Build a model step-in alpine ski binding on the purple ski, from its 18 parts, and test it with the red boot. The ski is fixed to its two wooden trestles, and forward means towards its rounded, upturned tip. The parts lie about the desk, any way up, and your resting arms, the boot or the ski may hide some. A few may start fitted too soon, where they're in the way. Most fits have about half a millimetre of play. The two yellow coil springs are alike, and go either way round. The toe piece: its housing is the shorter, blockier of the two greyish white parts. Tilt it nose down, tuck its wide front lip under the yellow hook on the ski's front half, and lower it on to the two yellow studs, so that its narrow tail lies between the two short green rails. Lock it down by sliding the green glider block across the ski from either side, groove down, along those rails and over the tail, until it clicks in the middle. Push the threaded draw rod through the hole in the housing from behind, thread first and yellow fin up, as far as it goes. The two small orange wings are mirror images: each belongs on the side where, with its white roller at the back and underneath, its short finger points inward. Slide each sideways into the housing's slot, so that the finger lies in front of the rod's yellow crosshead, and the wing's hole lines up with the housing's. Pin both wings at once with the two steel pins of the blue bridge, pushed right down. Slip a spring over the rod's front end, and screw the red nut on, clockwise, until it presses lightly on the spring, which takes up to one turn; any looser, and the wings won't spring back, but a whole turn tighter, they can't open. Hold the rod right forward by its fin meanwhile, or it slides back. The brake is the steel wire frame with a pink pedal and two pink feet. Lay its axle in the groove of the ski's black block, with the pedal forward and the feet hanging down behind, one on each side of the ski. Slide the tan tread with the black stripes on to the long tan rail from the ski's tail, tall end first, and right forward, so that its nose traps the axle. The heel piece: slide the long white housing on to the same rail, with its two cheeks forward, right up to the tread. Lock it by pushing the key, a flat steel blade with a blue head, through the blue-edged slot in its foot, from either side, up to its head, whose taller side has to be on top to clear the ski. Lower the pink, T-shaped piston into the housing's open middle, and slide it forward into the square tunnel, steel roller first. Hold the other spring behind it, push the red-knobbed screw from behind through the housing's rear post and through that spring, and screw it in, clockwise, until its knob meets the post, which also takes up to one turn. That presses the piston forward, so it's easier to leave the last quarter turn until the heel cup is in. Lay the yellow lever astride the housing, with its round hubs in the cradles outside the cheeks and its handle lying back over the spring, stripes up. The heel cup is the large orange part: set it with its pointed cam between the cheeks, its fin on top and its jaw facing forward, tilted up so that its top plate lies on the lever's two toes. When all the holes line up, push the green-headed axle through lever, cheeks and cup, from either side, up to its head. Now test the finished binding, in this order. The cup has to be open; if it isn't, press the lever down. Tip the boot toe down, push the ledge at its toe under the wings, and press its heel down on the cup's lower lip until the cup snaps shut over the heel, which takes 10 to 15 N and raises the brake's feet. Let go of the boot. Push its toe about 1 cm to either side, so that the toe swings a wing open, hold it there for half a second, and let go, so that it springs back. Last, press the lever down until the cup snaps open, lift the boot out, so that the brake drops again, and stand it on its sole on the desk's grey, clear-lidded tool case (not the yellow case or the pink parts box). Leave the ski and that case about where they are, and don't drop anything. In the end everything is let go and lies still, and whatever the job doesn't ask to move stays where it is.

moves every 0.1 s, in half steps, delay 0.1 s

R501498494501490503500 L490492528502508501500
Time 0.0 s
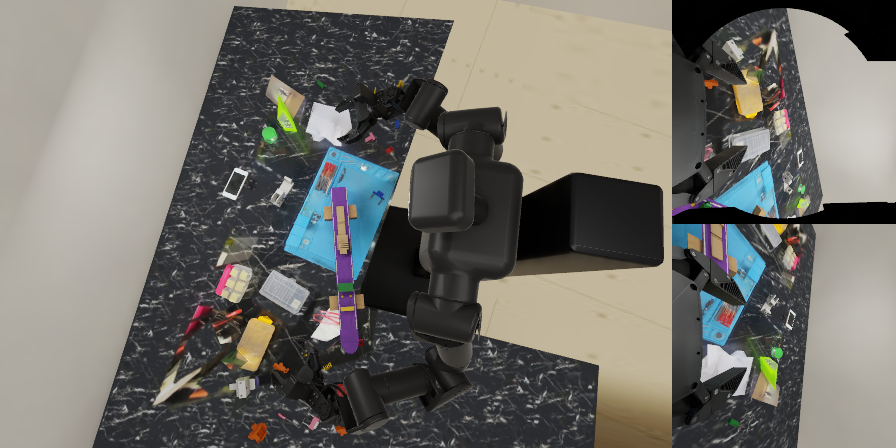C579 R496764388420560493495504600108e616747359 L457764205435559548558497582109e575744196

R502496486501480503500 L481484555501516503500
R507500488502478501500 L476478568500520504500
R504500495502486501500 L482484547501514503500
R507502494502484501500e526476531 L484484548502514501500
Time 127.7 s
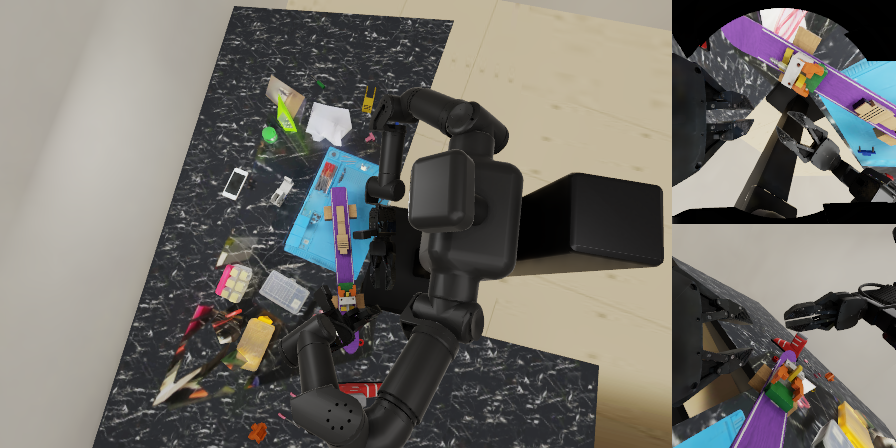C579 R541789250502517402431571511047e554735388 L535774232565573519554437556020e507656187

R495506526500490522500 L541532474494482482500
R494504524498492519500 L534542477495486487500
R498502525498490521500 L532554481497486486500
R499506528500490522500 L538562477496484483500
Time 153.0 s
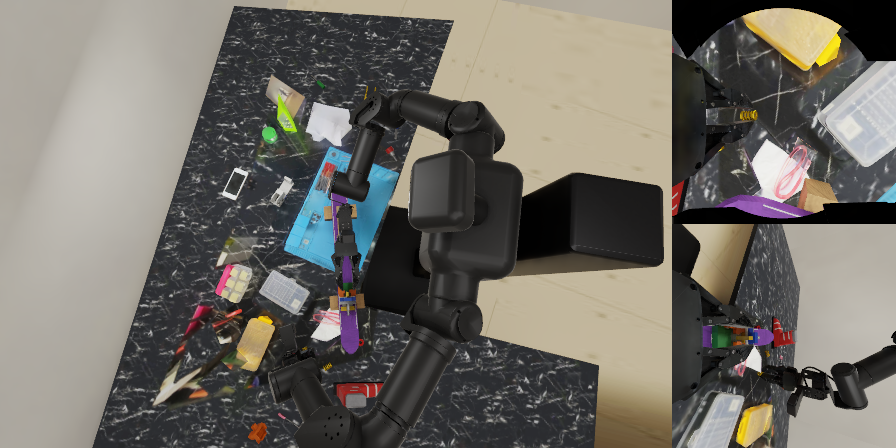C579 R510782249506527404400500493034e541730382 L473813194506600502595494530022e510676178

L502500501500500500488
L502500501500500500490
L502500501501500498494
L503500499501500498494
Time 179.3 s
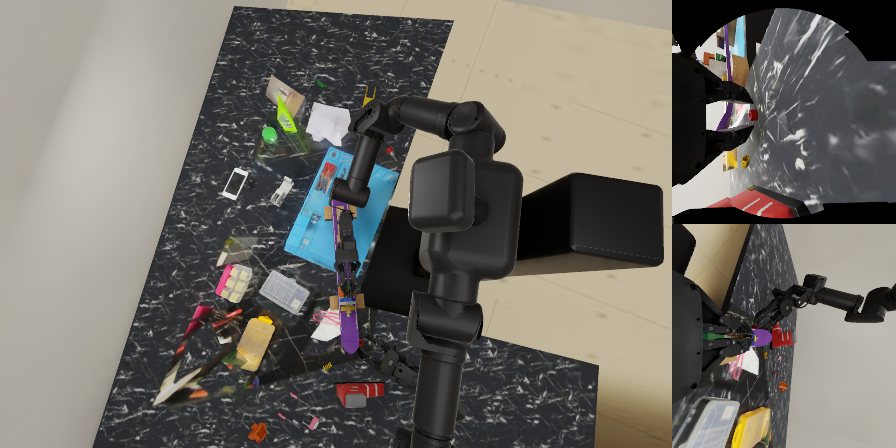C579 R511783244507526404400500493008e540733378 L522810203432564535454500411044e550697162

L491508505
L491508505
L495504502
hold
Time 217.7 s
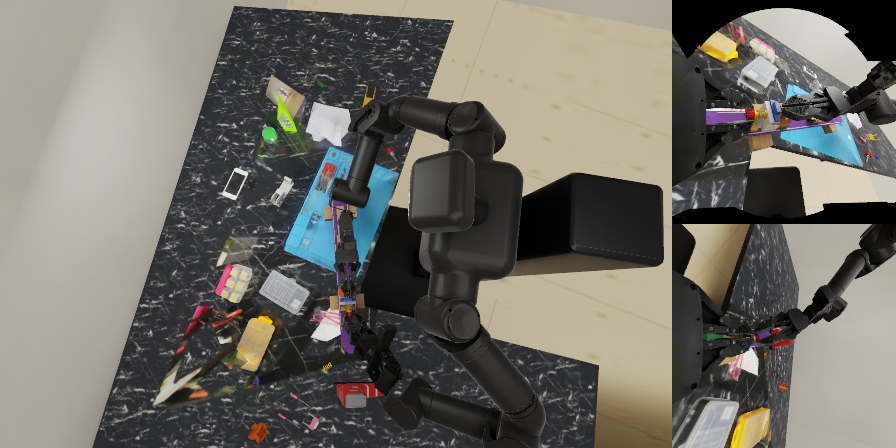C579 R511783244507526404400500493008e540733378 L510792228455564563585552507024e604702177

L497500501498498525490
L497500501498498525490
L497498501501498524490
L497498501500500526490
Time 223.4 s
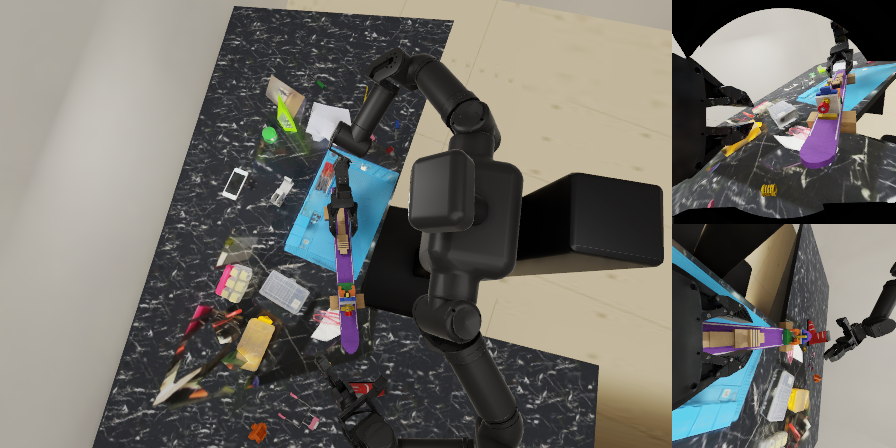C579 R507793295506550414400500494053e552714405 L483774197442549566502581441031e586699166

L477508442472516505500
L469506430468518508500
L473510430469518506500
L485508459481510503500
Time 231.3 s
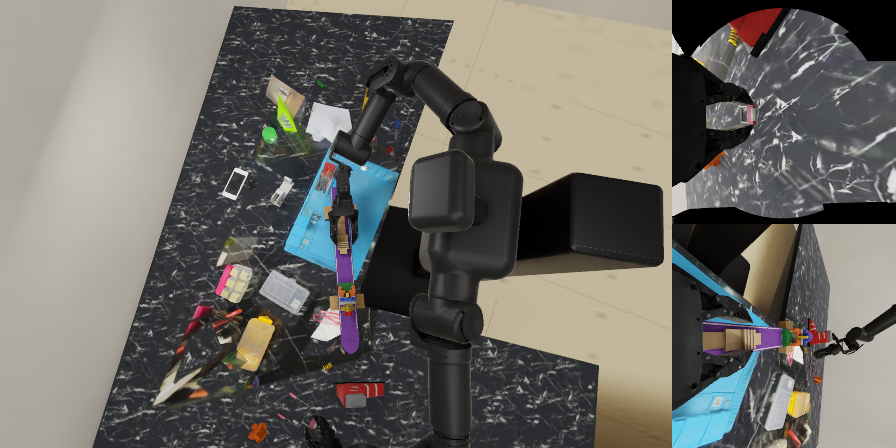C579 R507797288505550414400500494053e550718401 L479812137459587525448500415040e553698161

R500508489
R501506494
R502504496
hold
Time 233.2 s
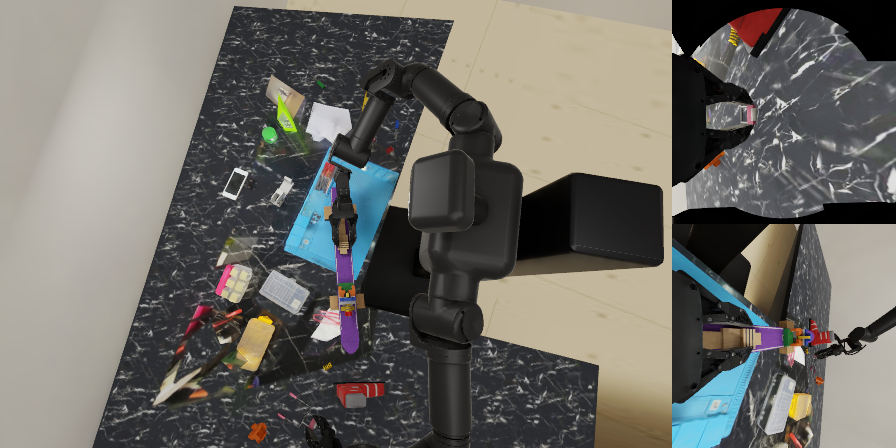C579 R507798287506551414400500494040e549719400 L479812137459587525448500415040e553698161

R501496498500498500494
R501496498500498500504
R501496498
R501496498
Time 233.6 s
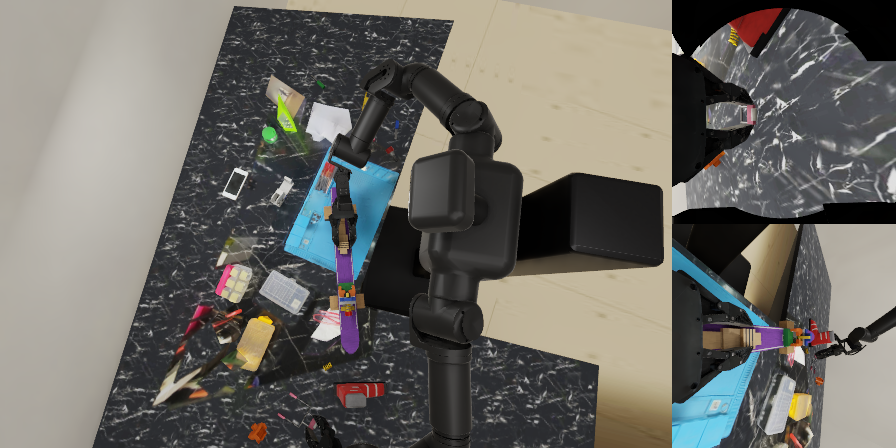C579 R507798287506551414400500493040e549718400 L479812137459587525448500415040e553698161

R501496498
R501496498
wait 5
R501498507
R499498517
R499498523
R498498525
R499498523
R498498519
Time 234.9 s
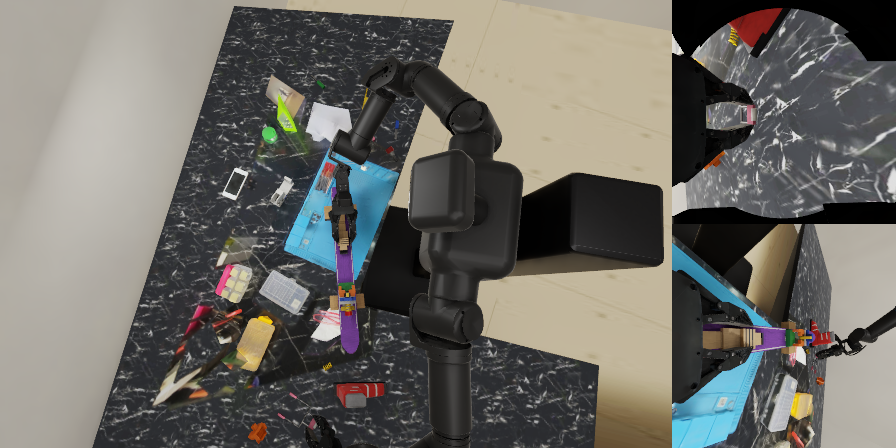C579 R507798292506551414400500493040e550717402 L479812137459587525448500415040e553698161

R497498516
R497498516
R497498516
R497498516
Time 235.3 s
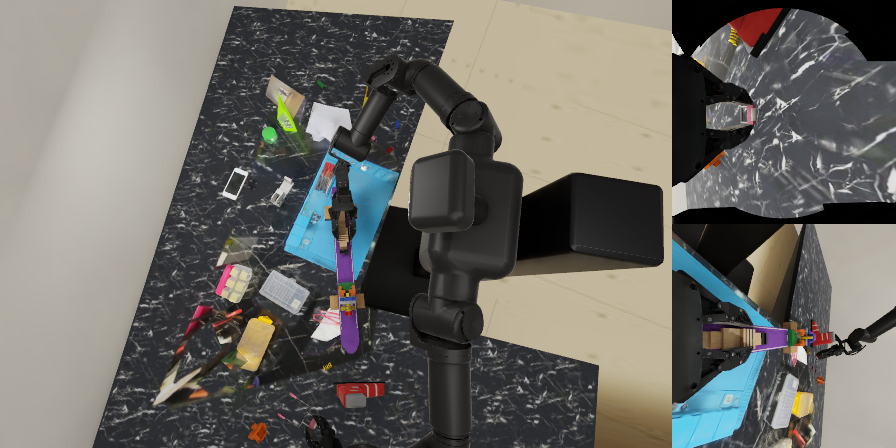C579 R507798294506551414400500493040e551717403 L479812137459587525448500415040e553698161

R499498513
R499498508
hold
hold
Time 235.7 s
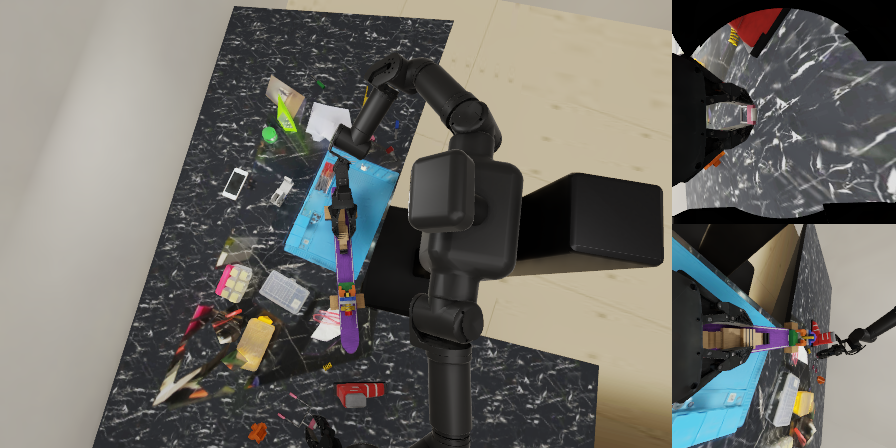C579 R507798296506551414400500493040e552716403 L479812137459587525448500415040e553698161

hold
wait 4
L503470499
L503464499
L494440498
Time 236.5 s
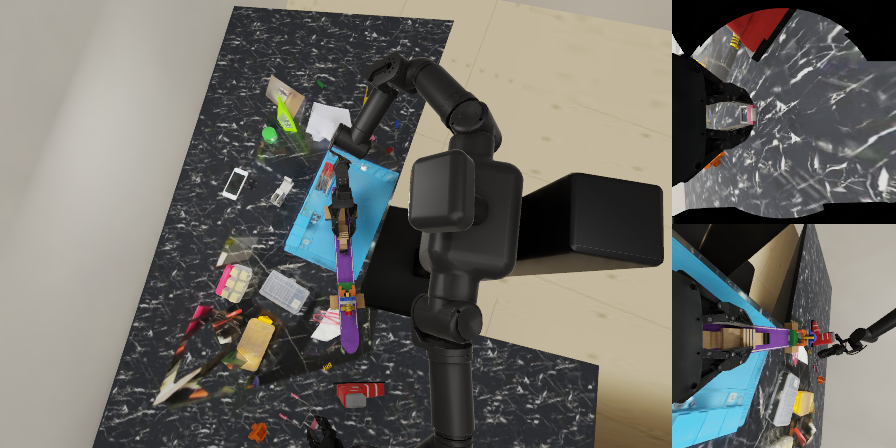C579 R507798296506551414400500493040e552716403 L480809137460588525448501415040e557695161

L494412499
L486386498
L483380499499502506500
L485380500499502506500
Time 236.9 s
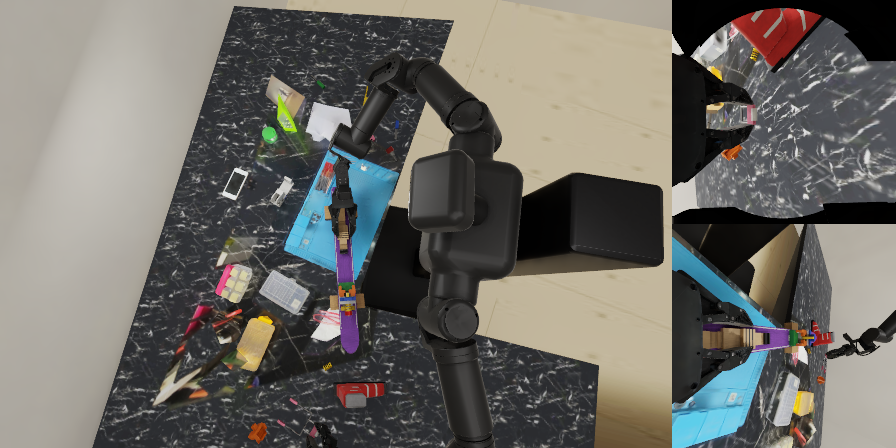C579 R507798296506551414400500493040e552716403 L481791137461588526448502415040e566689160

L486426498
L486472498
L493494501
L495494502
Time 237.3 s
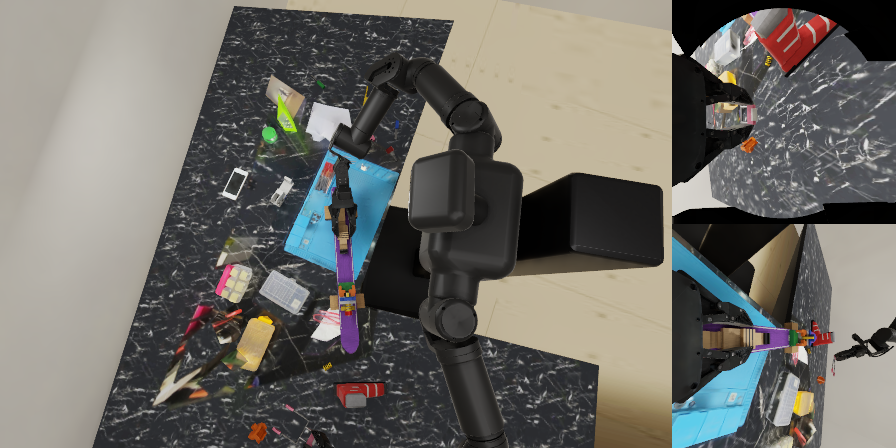C579 R507798296506551414400500493040e552716403 L480782137459588525448500415040e570686160

L495494502
L494494499
L493494497
L493494497
L494494499
L494494499
L494494499
L494494499
L494494499
L483496514501502503500e494500499
L457500556506504501500e476502496
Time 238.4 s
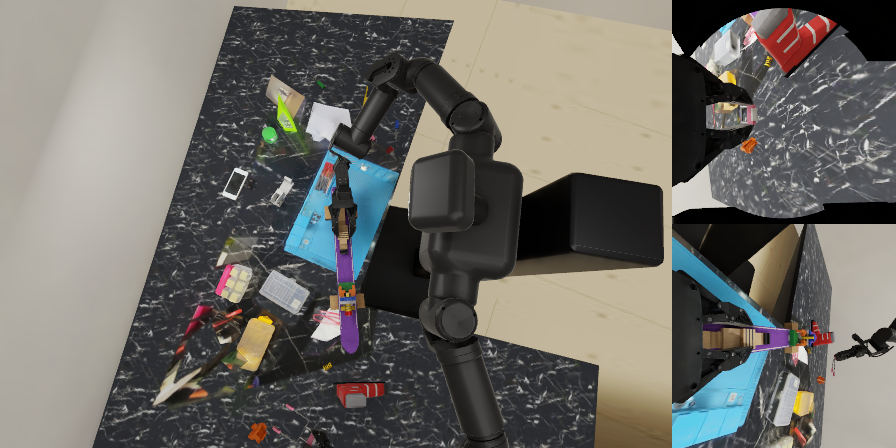C579 R507798296506551414400500493040e552716403 L479782138459588526447500415040e568686160

L429504616510510496500e451506497
L415504675513518490500e430506496
L423500717514526487500e413504500
L450494740510532482500e404500505
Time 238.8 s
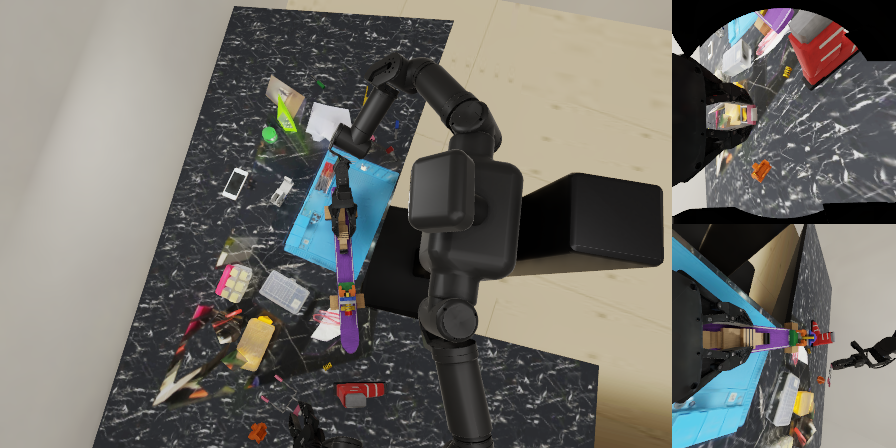C579 R507798296506551414400500493040e552716403 L466784170469588537440512421040e557687160

L490490739503536477500e399494512
L531484724498542475500e399490518
L562482687489544476500e406486523
L583484642483544478500e417484528
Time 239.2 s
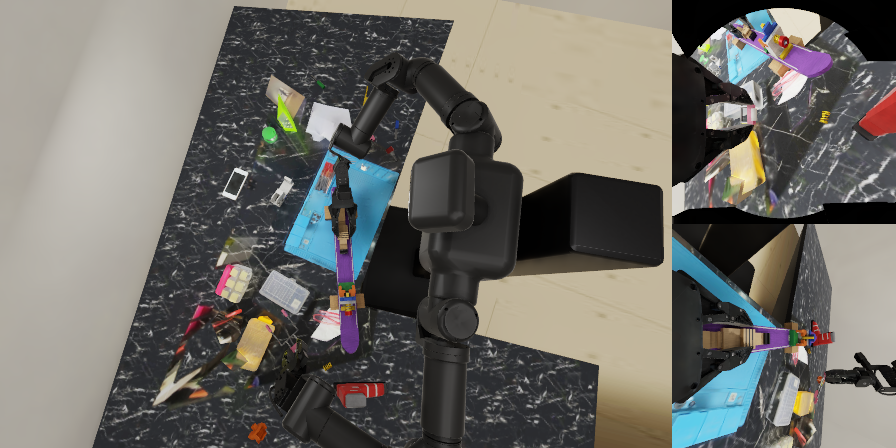C579 R507798296506551414400500493040e552716403 L471782214497592539424523439040e538685163

L587484598482540481500e430482527
L567482557484530487500e448480521
L536486528490518493500e468488515
L511494511496508498500e489496506
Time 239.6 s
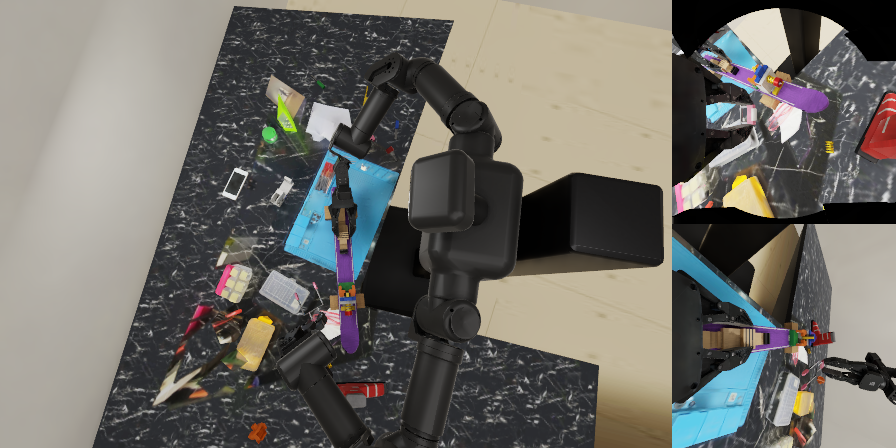C579 R507798296506551414400500493040e552716403 L486780228515595527415526454040e527682167

L500498504
hold
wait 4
L498498504e497500501
L496498516499502502500e486496507
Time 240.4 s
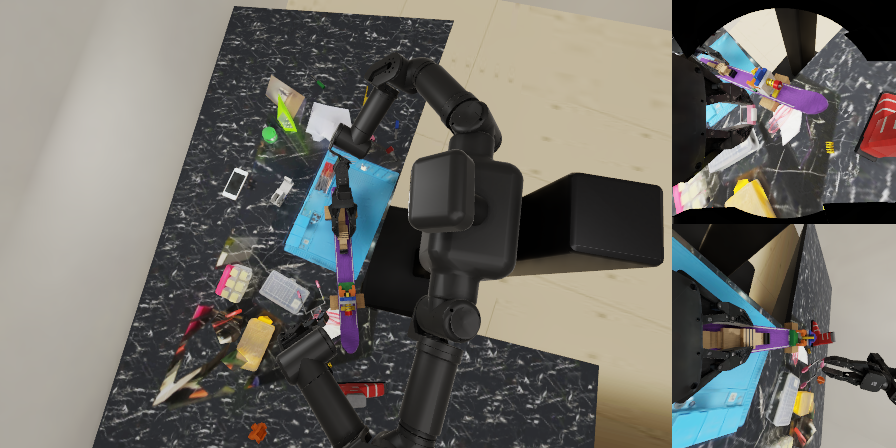C579 R507798296506551414400500493040e552716403 L486779228515595526415526455040e524682168

L493498532498504504500e471492516
L492498544497508503500e457488525
L493496558494510504500e444484535
L495496568494512504500e437482547
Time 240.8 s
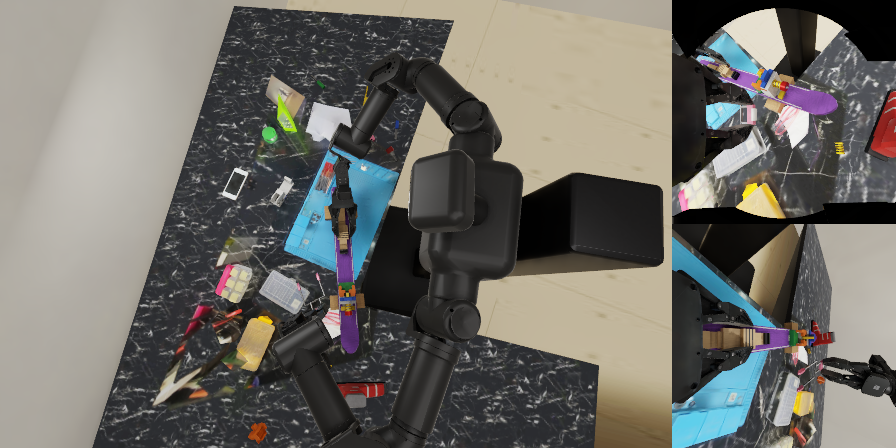C579 R507798296506551414400500493040e552716403 L485779237514596523412523458040e516680174

L503496575492514503500e433480556
L508494577490514504500e431478566
L515492578489516506500e431476575
L522492577487516505500e434476583
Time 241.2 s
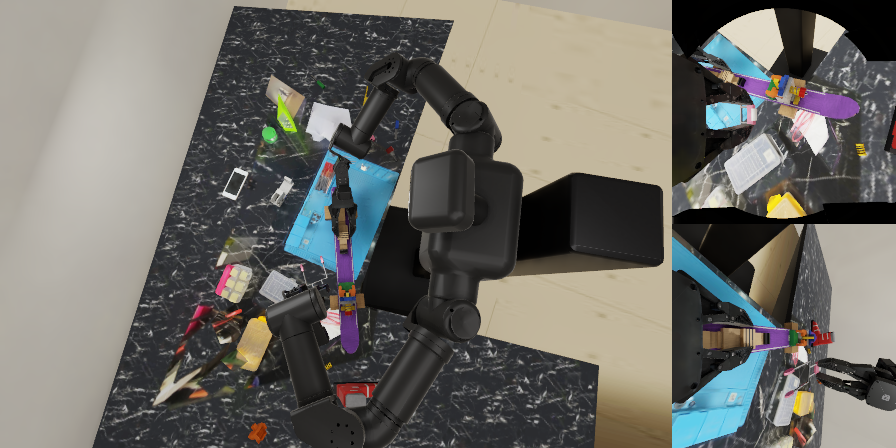C579 R507798296506551414400500493040e552716403 L487778254513598515407518466040e502676187

L530490573485516505500e439476593
L533488566484518506500e446478597
L538486559482518507500e455478600
L541486552482518507500e463480604
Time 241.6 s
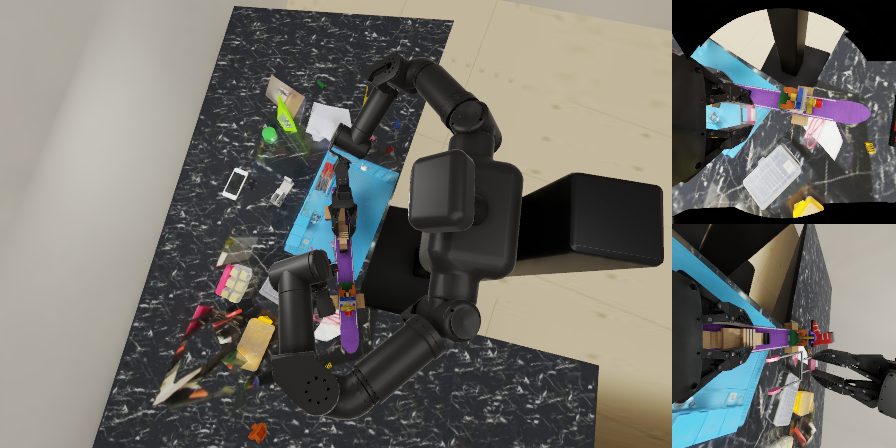C579 R507798296506551414400500493040e552716403 L496776268511599502404511476040e491671206

L540484543482518507500e471484599
L538484533482518507500e480486594
L536484528483518508500e487488586
L529486523486514507500e493490573
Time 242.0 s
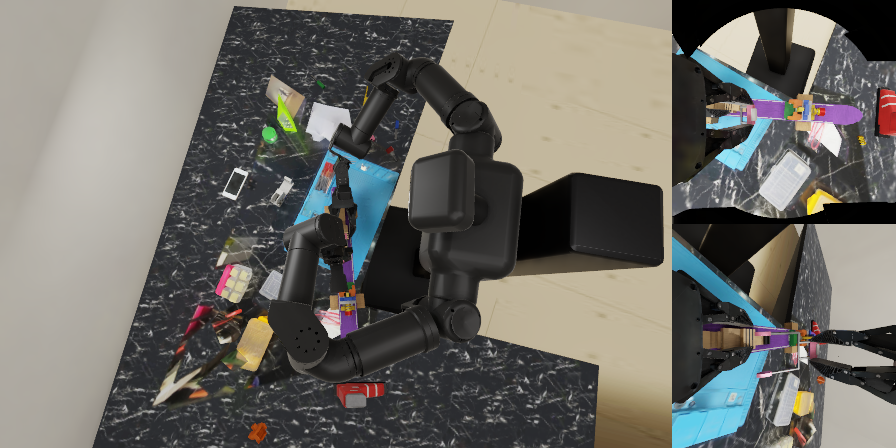C579 R507798296506551414400500493040e552716403 L505773275505599487401504488040e486669225

L524488519489512506500e497492559
L516490513491508505500e498494545
L508492508494504504500e500496526
L498496504e501498509
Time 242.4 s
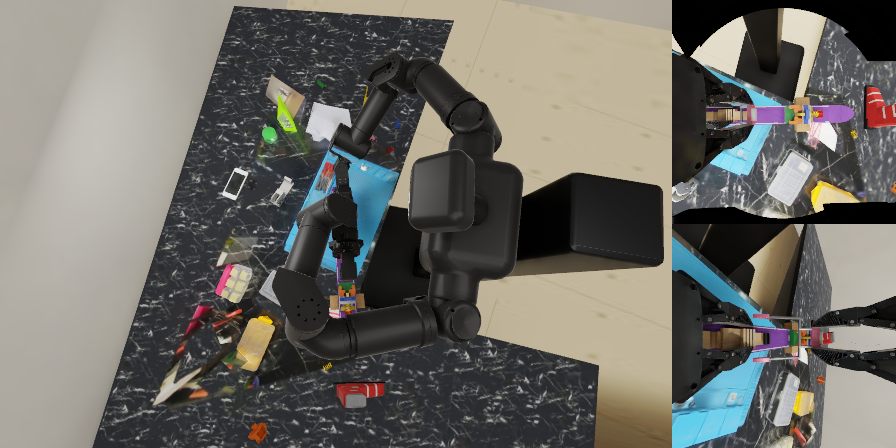C579 R507798296506551414400500493040e552716403 L509771278501598480400500494040e485668234

hold
hold
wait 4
L498530499
L496556498
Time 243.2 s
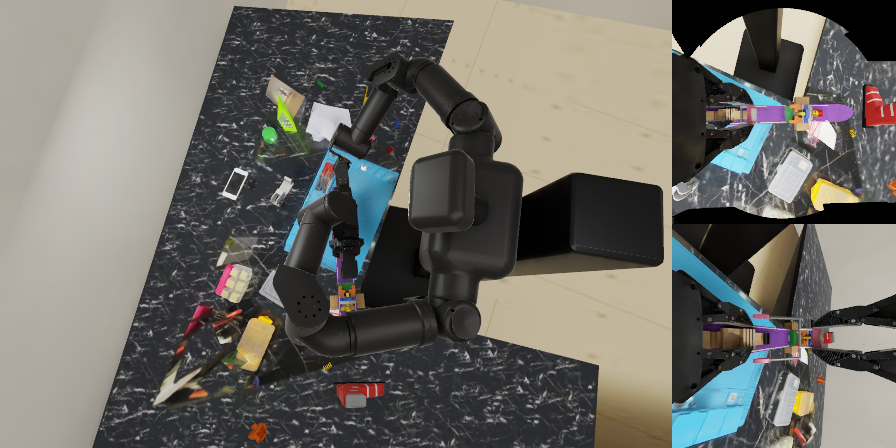C579 R507798296506551414400500493040e552716403 L508772278500598481400499494040e485669236

L504560495
L504550500
R500500496 L505542504
R500500496 L502534505e497542497
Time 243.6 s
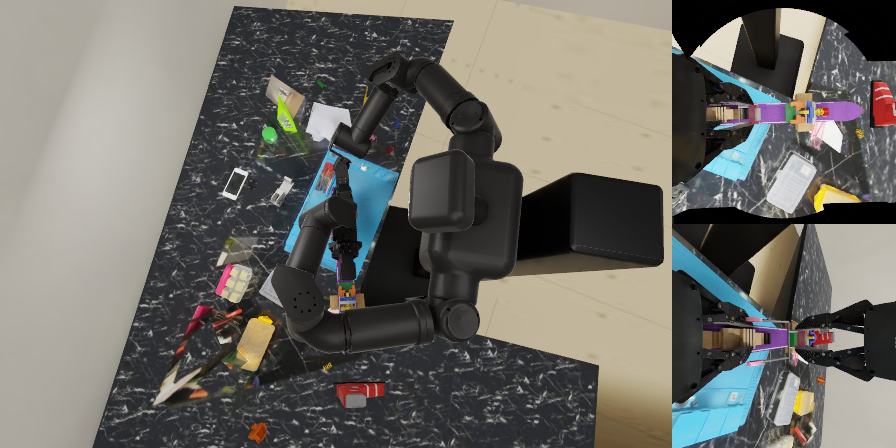C579 R507798297506551414400500493040e552716403 L508783277500598480400499495040e484677236

L503528503e498538495
L503524503
L500514504
L500512504
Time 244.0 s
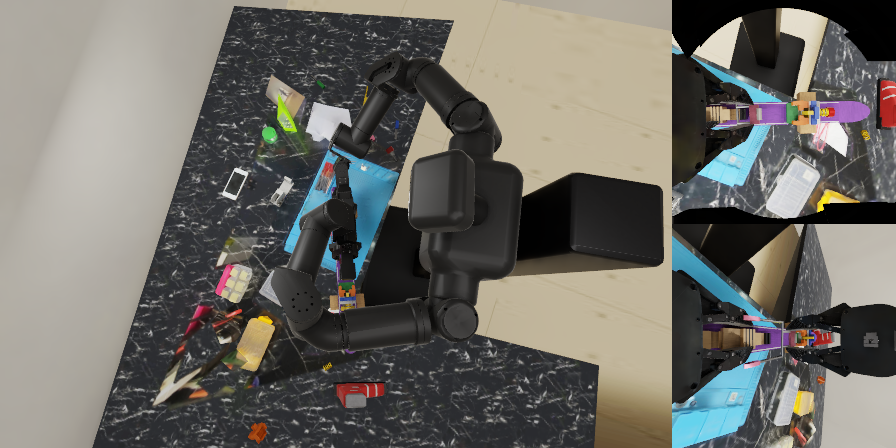C579 R507798297506551414400500493040e552716403 L508787277501598480400499494040e484682236

L500512504
L501512503
L502514501
L502514501e501522494
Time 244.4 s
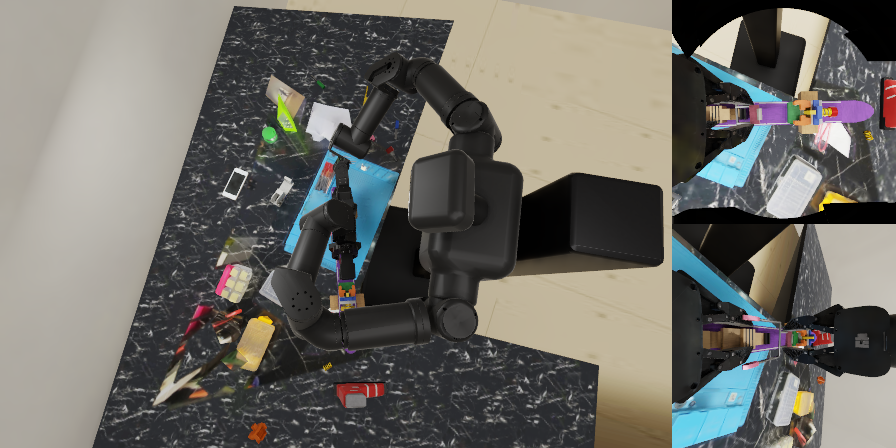C579 R507798296506551414400500493040e552716403 L508789278500598480400499494040e484684236

L504514502e501522494
L504508502
L502504501
hold
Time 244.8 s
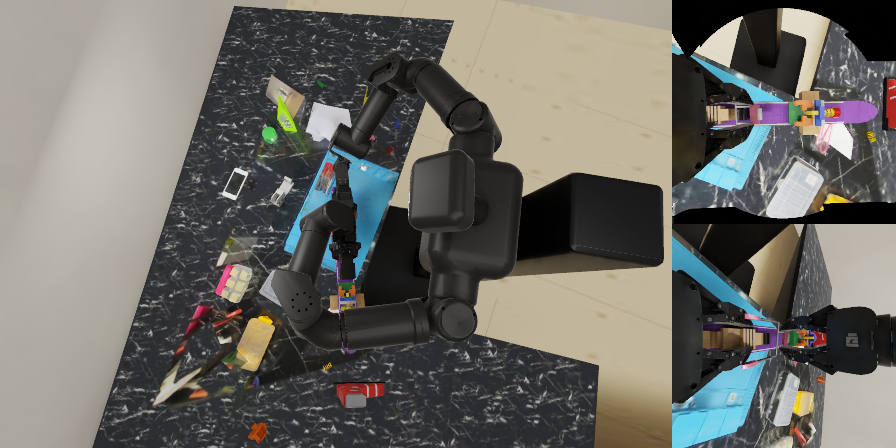C579 R507798296506551414400500493040e552716403 L508790278500598480400499494040e484687236

hold
hold
R500500500500500500514
R502500501500500500510
R503504503500500500506
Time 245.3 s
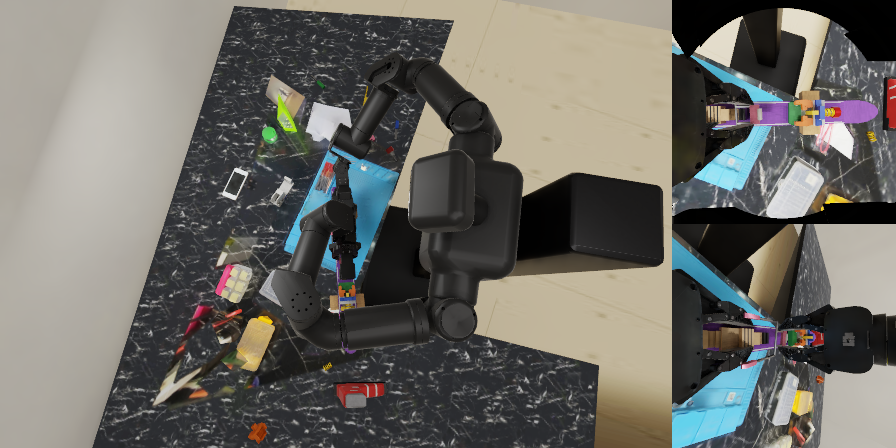C579 R507797295506550414400499493048e552716403 L508791278500598480400499494040e484687236

R505510509
R505514519 L500502500
R505514528 L500504500
R504516536 L501506498
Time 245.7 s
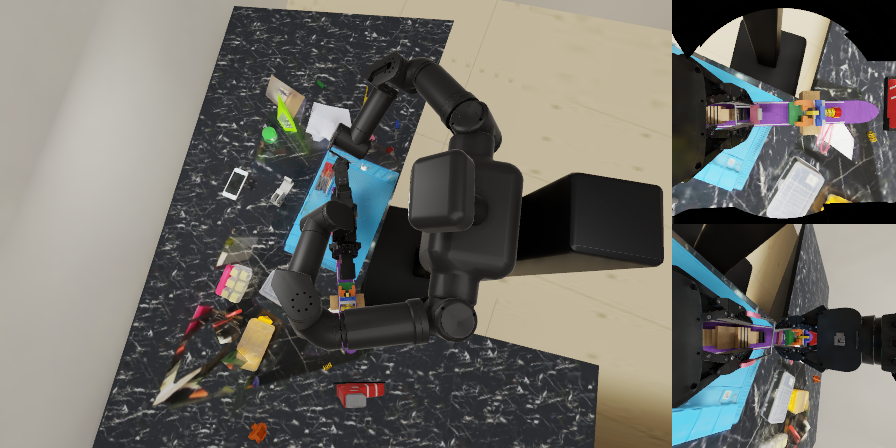C579 R506795296506549413400498492048e552716404 L508791278501598480400499494039e484687236

R505520539505500498500 L501510498501500503500
R504520541506500496500 L501512498500500504500
R504520536506500496500 L503510497
R502520531505502498500 L503506497
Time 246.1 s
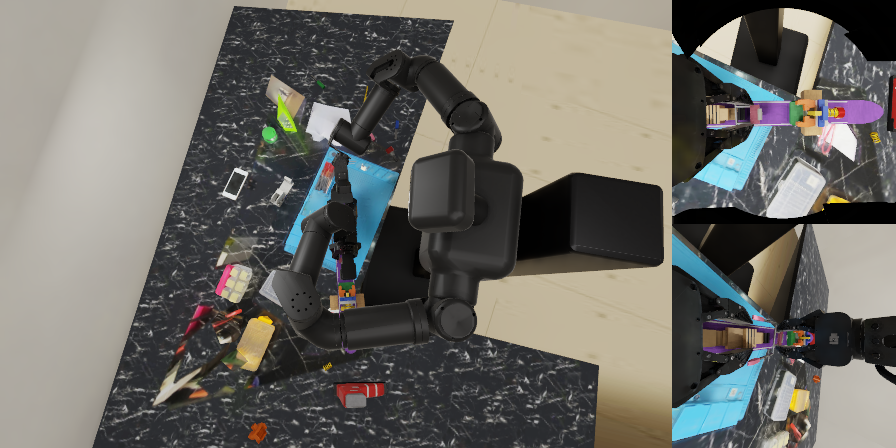C579 R506795300507549413400499492048e553715405 L508793278499598481400498494039e485689236

R505520528 L501504498498500504500e502518496
R505520528505502498500 L499506497e502520496
R507520529506500496500 L505506498
R508520527506500496500 L501504498
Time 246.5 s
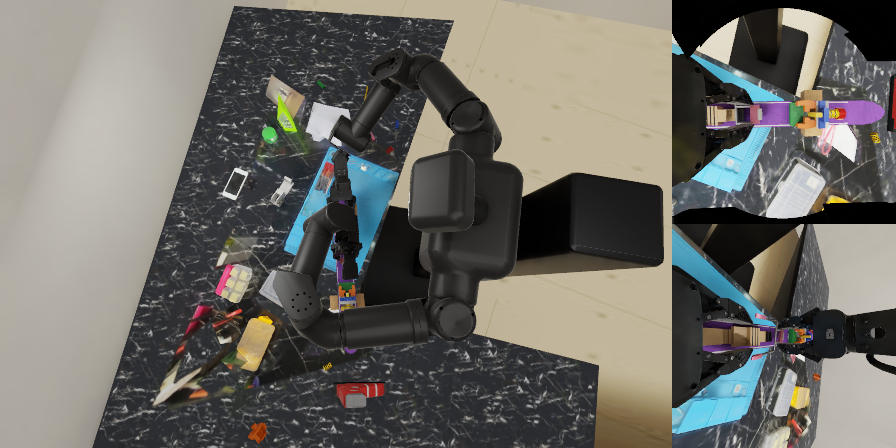C579 R506795302506549413400499492048e554714405 L509794278498598480400496494039e485691236

R505520524
R505518519 L498504499499500502500
R506518518 L498506499500500504500
R506518518 L499504497
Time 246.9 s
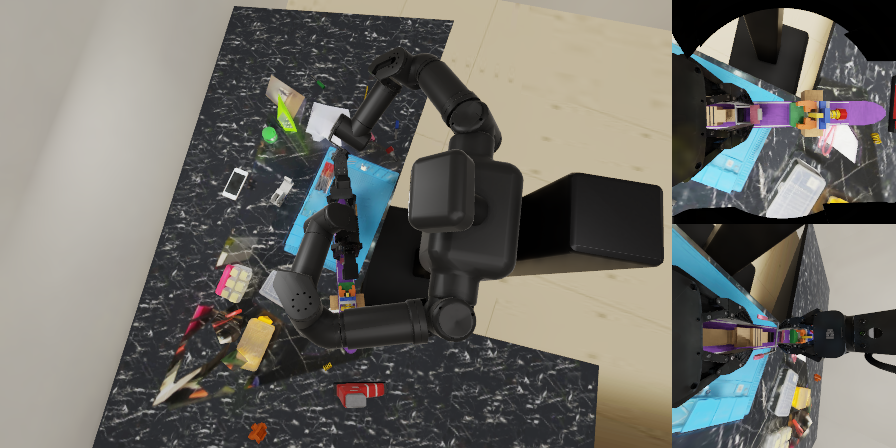C579 R506796303506549413400499492048e554714406 L508795278496598481400495493039e485691236

R506518518 L502502496
R506518516
R506518516
R506518518
R506518518
R506518516
R506518516
R506518516
R506518516
R506518516
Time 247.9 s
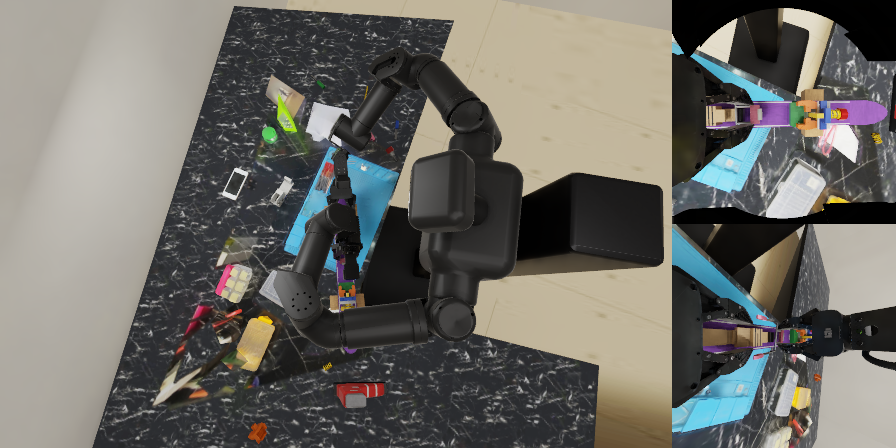C579 R506796304506549413400499493048e554714406 L509795278496598480400494494039e485692236

R507516514
R505512509
R504508506
R505506504
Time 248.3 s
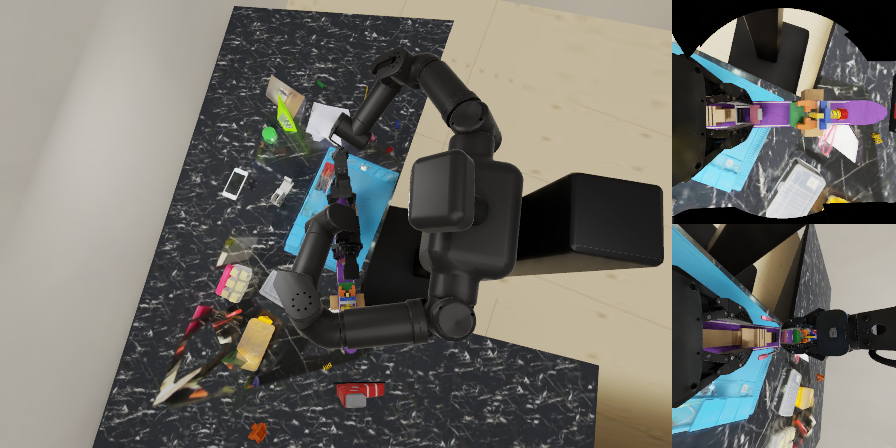C579 R506797305506550414400500493048e555714406 L509795278496598480400494494039e485692236

R506506502
R506506502
R506504502
R504504502
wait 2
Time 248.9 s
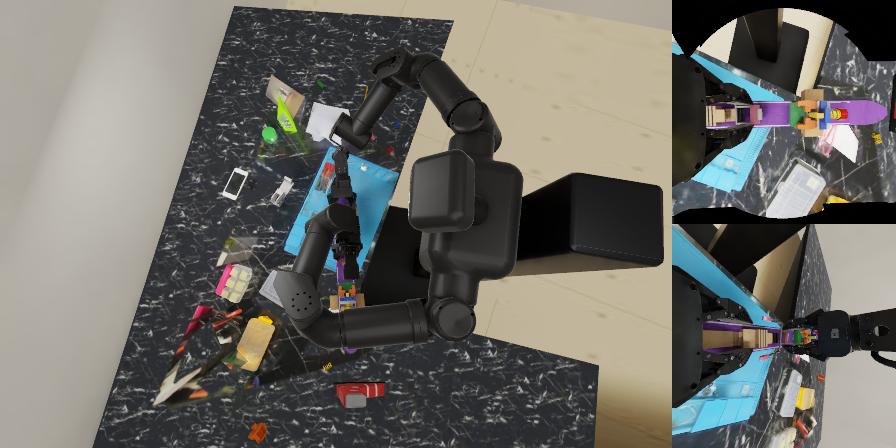C579 R506798305506551414400500493048e555714406 L509795278496598480400494494039e485692236

hold
R501500513496500500500
R499496523494500499500
R497500523
R496488509483502499500 L500502500492500503500
R498480504470502498500 L498504499485500505500
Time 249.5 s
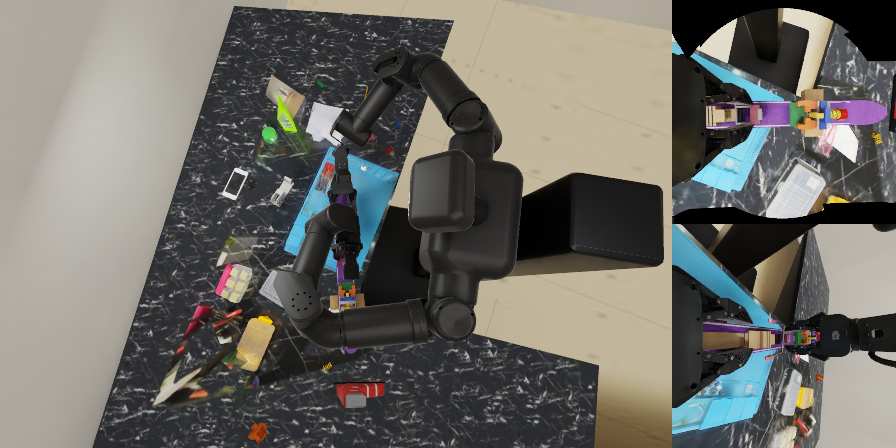C579 R507796309507544410400499492048e556716406 L509795277495597478400494494039e485692238

R500494504477502497500 L497504503489500506500
R500500500491502496500 L494504499488498508500e506514533
L496504498482498507500e509520541
R496498498 L504510502486498503500
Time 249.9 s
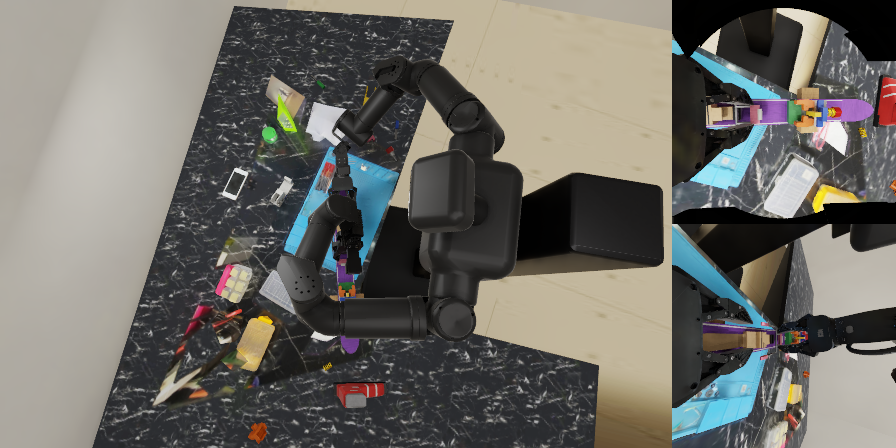C579 R507795309506535407400501494048e557719404 L508796277490594467401488495039e486693245

R496496498 L503512503493500501500
R496496498 L500508500
R496498498 L502508501e505530493
R497498497 L502510501e505536487
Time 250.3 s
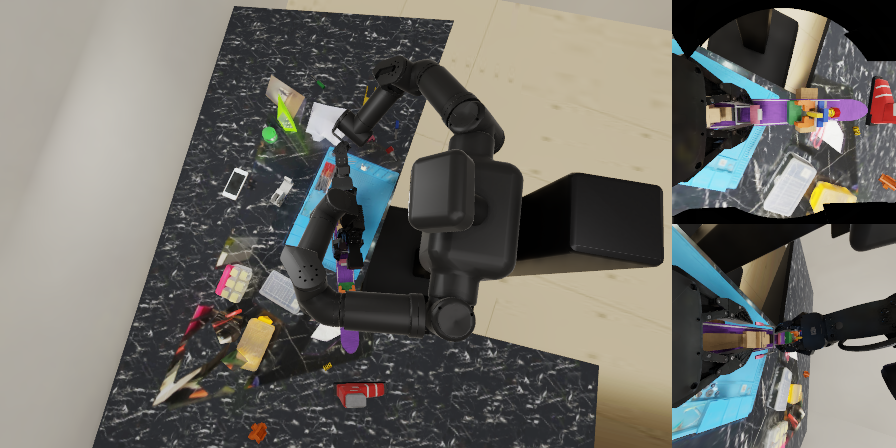C579 R507795309506535407400501493048e557719404 L507797277488593464401486496039e487695249

R499496497 L506512502
R499496497 L506508501
R498498499 L506504501
L504502500
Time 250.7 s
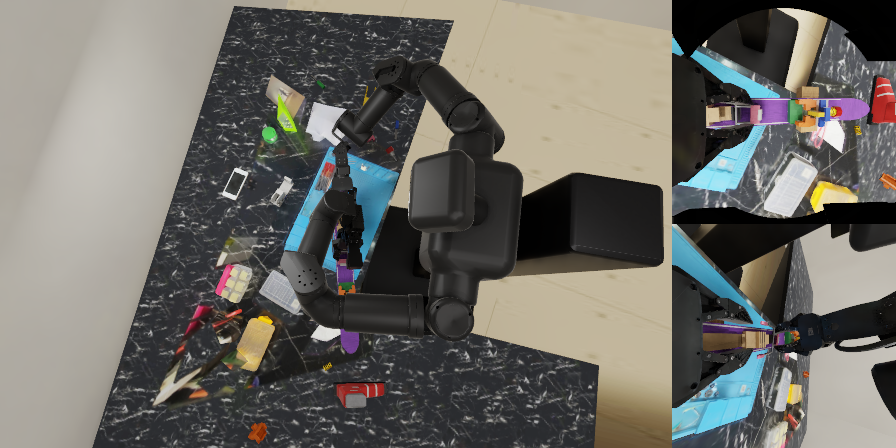C579 R507795309507535406400501493048e557719404 L507798278489593465401486496039e487699247

L504502500
R496498498 L506502501
R496498498 L504502500
L504502500
L504502500
L504502500
L504502500
L504502500
L504502500
L504502500
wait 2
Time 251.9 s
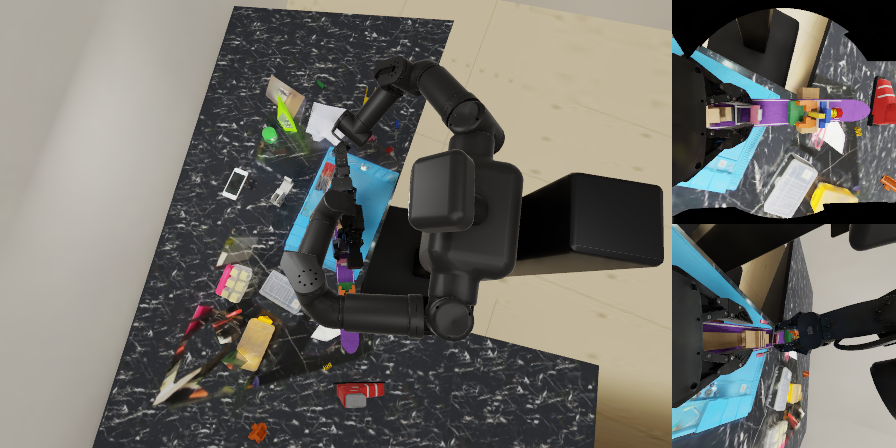C579 R507795309506535406400501494048e556719404 L508798278489593465401487495039e487699247

L504500502500494500500
L506500502500490500500
L502500501500494500500
Le502508496
L500500500499498502500e502514494
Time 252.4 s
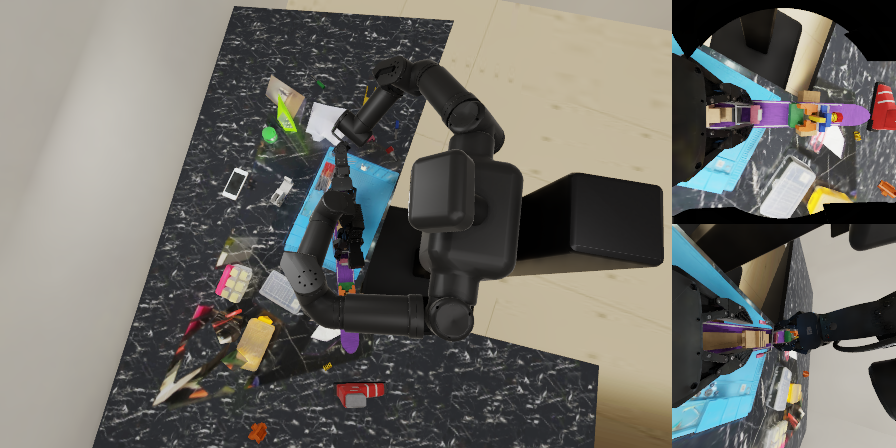C579 R507795309506535406400501494048e556719404 L508799278491593464401486491039e487699247

L500502500498498504500
L500504500500500504500
L500504500500500504500
Le504516495
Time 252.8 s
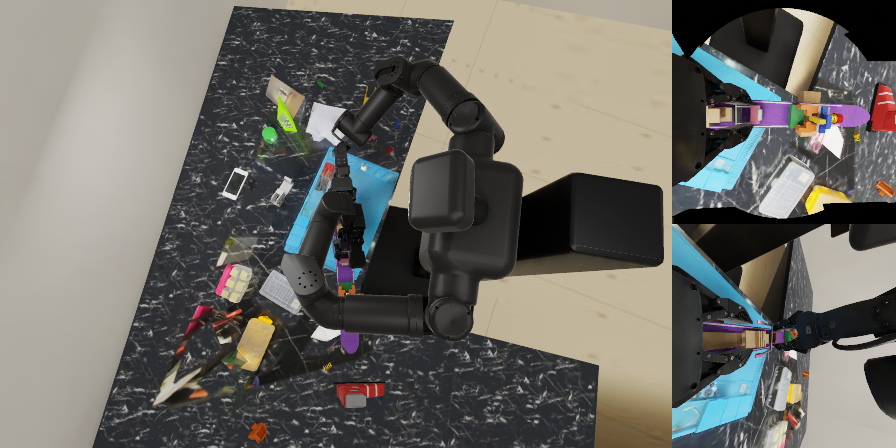C579 R507795309506535406400501494048e556719404 L508799278488593464402484490039e488701246

Le504516495
hold
hold
hold
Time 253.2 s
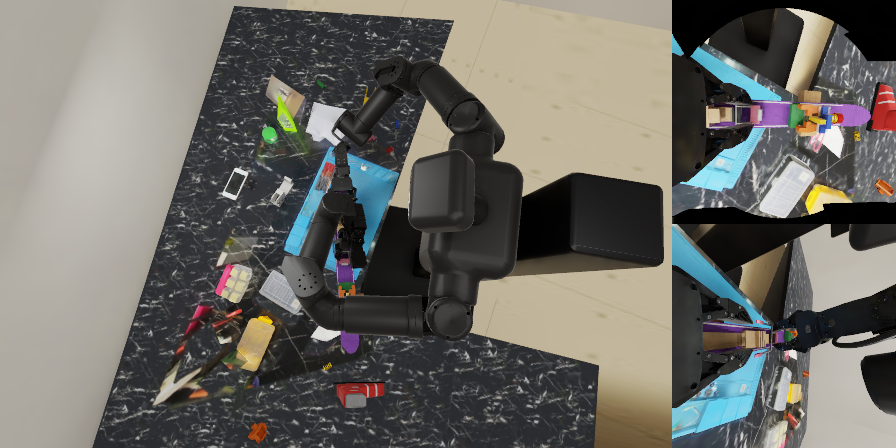C579 R507795309506535406400501494048e556719403 L508799278488592464402483491039e488703246

R500500500499500502494 L500502500498500504500
R500500500500500500494 L500502500499500506500
R502500501500500500488 L500502500499500508500
R502500501502500501488 L500502500499500508500
R502498486502500501488 Le502512494
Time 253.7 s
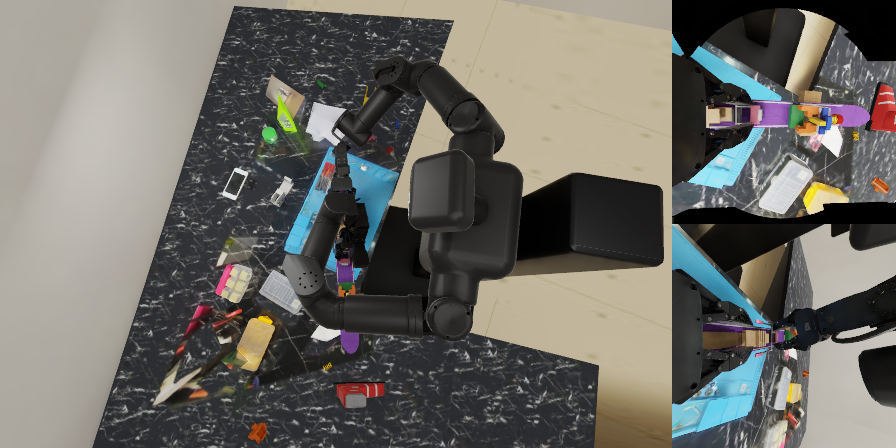C579 R507795309506535406400501494037e556720403 L508799278484591463403479490039e488703246

R503498473500500500488 Le503512493
R504498465499498502488
R506500461499498502488
R505500467500498500488
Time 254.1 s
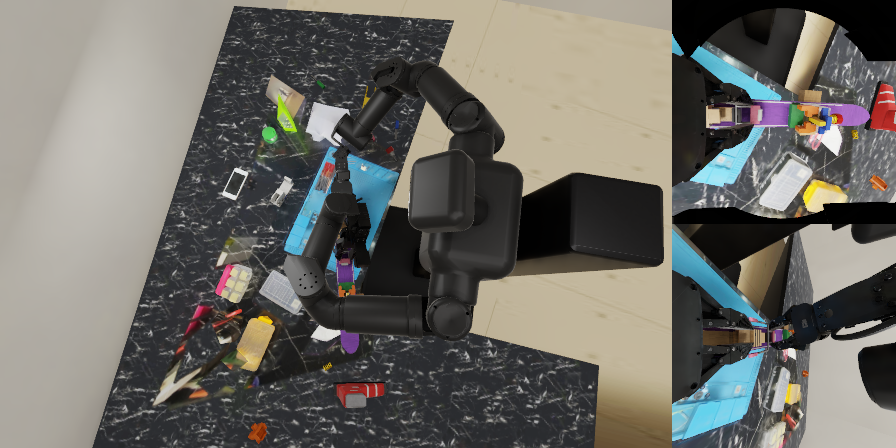C579 R506795303505535406400500494022e555720403 L508799278483591463403478491039e488704246

R506500475500498500488
R505500478500500500490
R504500480500500500492
R506500481500498500493
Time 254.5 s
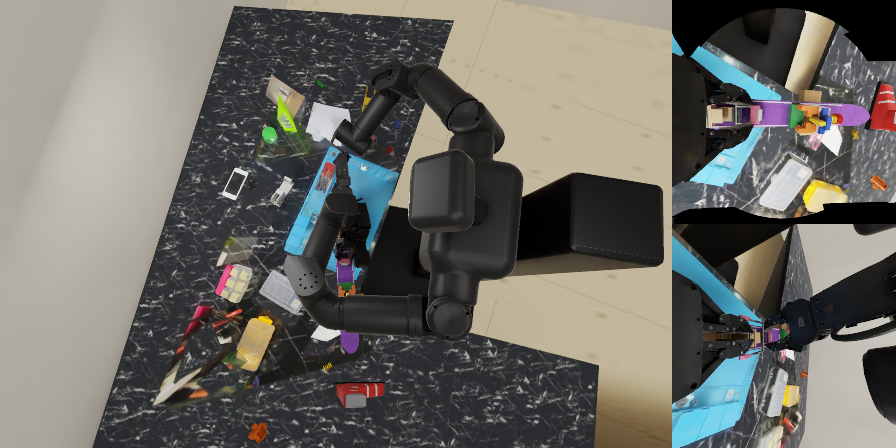C579 R507795299505534406400500494008e554721401 L508799278483591463403478491039e488704246

R506500481500498500495
R503500482
R504500484
R504500486
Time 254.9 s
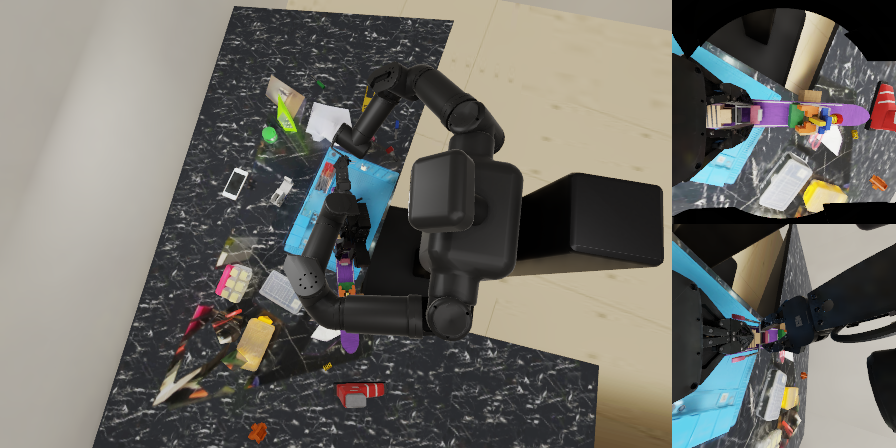C579 R507795295506534406400500494000e553722400 L508799278483591463403478491039e488704246

R503500488
R503500488
R503500488
R504500491
